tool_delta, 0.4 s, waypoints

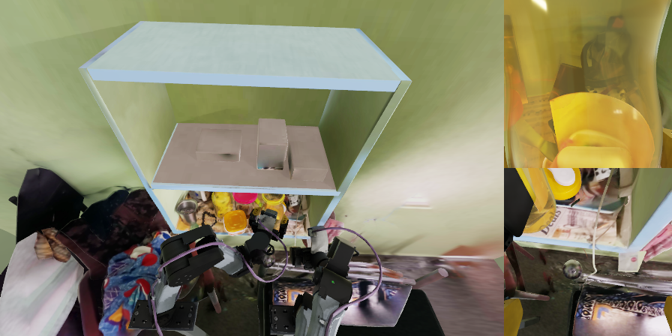R 217 733 290, -7 70 71, 99 0 10, 92. L 94 732 422, 34 4 94, 94 -4 -34, 88. Camera 886, 2 74 67, 100 -3 0

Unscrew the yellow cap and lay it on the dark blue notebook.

R500500500500500500501 L463497512499494506475
